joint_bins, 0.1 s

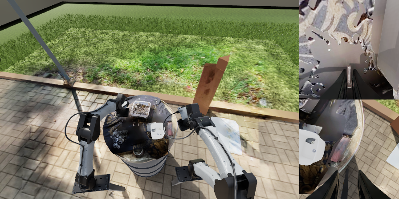R joints 4 62 54 -53 -6 -11, 261 -273 175, 47 14 -87, 29 -96 0, 30. L joints -20 132 101 -45 8 -10, 457 116 15, 17 -21 -96, -20 -96 17, 12. Camera -84 -56 877, 63 -3 -78, -9 -100 -3

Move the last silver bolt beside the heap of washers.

128 128 128 128 128 128 81 127 124 133 122 128 130 0
